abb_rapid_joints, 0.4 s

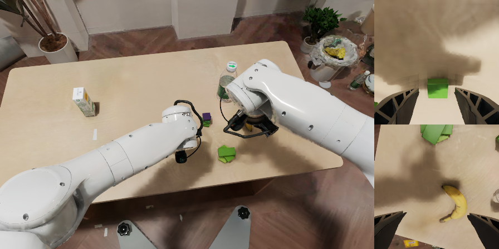R joints -12 -50 3 -84 -28 17 89, 505 -239 146, 16 -30 -94, 88 48 0, 79. L joints 20 -78 7 -66 44 -20 -62, 527 4 26, 34 3 -94, -6 100 1, 45. Camera 175 13 772, 47 -6 -88, -11 -99 1
T_ROB_R: MoveAbsJ [-11.7,-50.3,2.7,-84.2,-27.6,16.9,89.3], vmax, fine, tool0;
T_ROB_R: g_MoveTo 79.2;
T_ROB_L: MoveAbsJ [20.1,-78.4,6.8,-65.8,43.8,-19.9,-61.7], vmax, fine, tool0;
T_ROB_L: g_MoveTo 45.0;

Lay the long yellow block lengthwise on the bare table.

T_ROB_L: MoveAbsJ [18.2,-67.9,4.0,-76.8,39.5,-15.0,-68.3], vmax, fine, tool0;
T_ROB_L: g_MoveTo 44.8;
